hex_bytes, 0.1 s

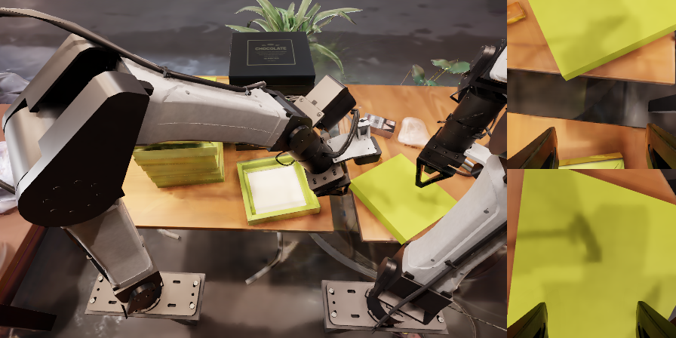R 373 478 319, -9 98 -18, -68 -19 -71, 59. L 169 457 297, 59 80 6, 11 -1 -99, 58. Camera 559, -1 82 58, 100 1 0

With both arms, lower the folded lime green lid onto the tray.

86486D8057E67778BE6818637AB8587797F28BE687
